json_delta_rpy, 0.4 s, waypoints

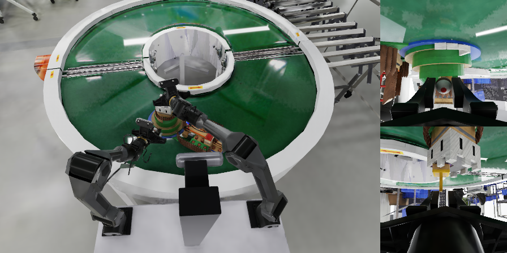R 480 84 220, 82 26 -51, -31 95 -1, 15. L 382 156 79, 79 -32 -52, 37 93 0, 24. Camera -181 28 920, 57 -4 -82, -5 -100 1

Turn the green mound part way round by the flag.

{"right": {"position": {"x": -7.5, "y": -26.7, "z": 16.3}, "rotation": {"roll": -5.3, "pitch": 5.3, "yaw": 6.5}, "grip": 0.00}, "left": {"position": {"x": 20.7, "y": -3.2, "z": -33.3}, "rotation": {"roll": 0.2, "pitch": -0.5, "yaw": -2.6}, "grip": 0.00}}
